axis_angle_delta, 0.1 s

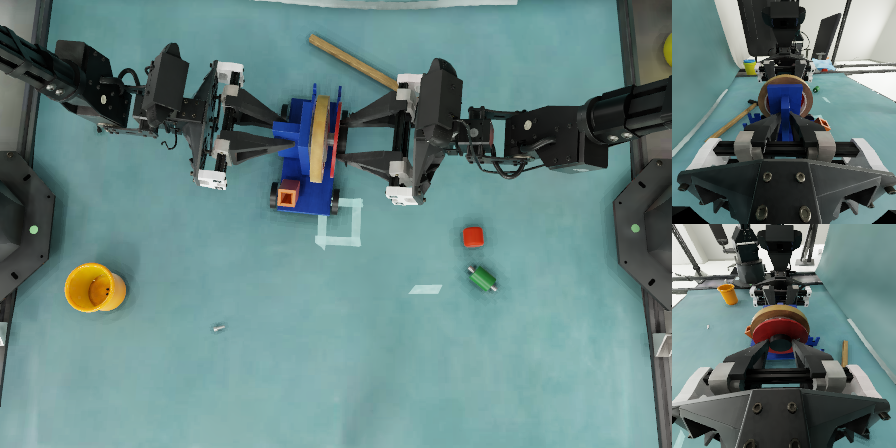R 100 -13 92, 10 94 -34, 99 -10 0, 37. L 108 67 86, -11 -99 -12, -99 11 0, 12. Camera -151 8 782, 21 -1 -98, 1 -100 1

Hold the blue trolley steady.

right position: 0.0 0.2 0.0; rotation: 0.40 0.07 0.91 0.6; gripper: 0.0
left position: -0.2 -0.1 0.1; rotation: -0.58 -0.29 -0.76 0.4; gripper: 0.0
